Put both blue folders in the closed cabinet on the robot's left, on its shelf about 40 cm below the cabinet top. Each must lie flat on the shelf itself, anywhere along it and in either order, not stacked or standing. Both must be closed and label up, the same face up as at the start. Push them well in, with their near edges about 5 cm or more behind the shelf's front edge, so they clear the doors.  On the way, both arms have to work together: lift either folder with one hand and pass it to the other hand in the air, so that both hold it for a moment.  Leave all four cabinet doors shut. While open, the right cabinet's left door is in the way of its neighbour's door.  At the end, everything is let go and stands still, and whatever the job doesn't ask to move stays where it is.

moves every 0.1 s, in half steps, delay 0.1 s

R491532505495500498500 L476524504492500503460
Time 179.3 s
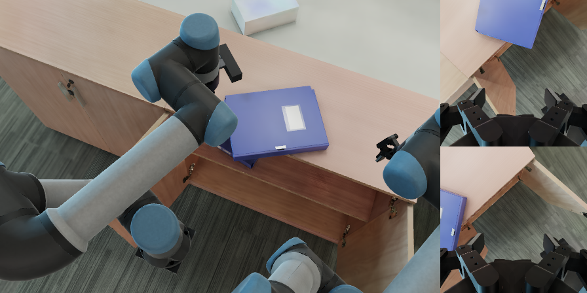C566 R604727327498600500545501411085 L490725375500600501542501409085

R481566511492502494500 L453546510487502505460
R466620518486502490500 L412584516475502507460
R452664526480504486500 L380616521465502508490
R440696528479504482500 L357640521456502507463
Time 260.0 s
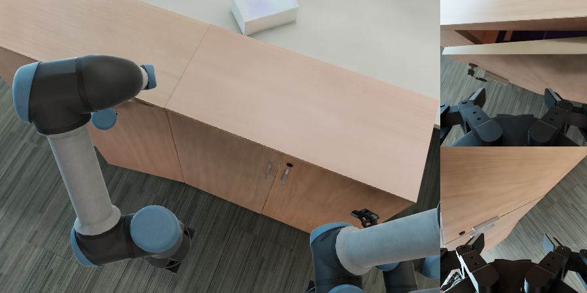C566 R608820319459575552521563425085 L382817421461575553589546500084

L490484459
L494492477
L496496489
L498498494
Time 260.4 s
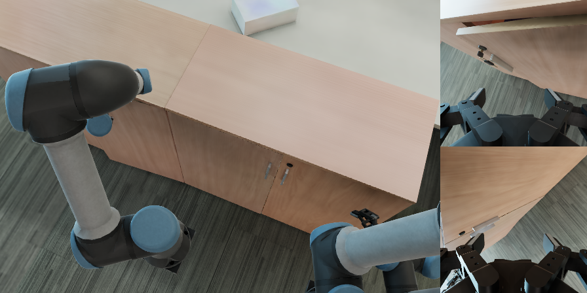C566 R608820319459575552521563425085 L381815416460575553589547500084

L499500496
hold
hold
hold
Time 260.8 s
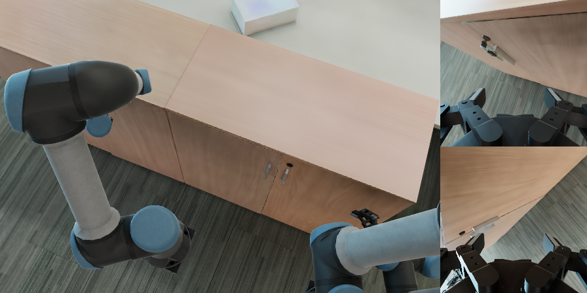C566 R608820319459575552521563425085 L380815416460575553588547500084

hold
hold
hold
hold
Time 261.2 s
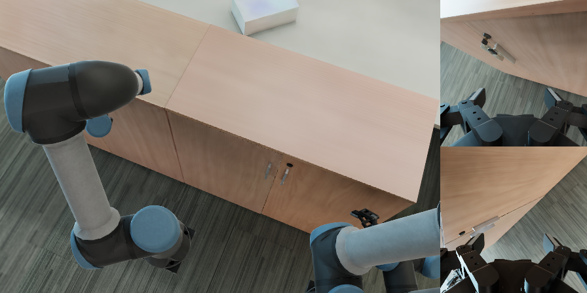C566 R608820319459575552521563425085 L380815416460575553588547500084

hold
hold
hold
hold
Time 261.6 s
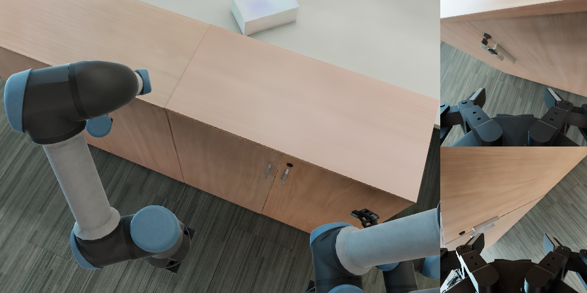C566 R608820319459575552521563425085 L380815416460575553588547500084

hold
hold
hold
hold
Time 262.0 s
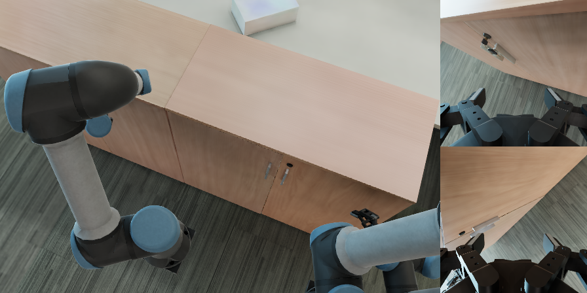C566 R608820319459575552521563425085 L380815416460575553588547500084

done
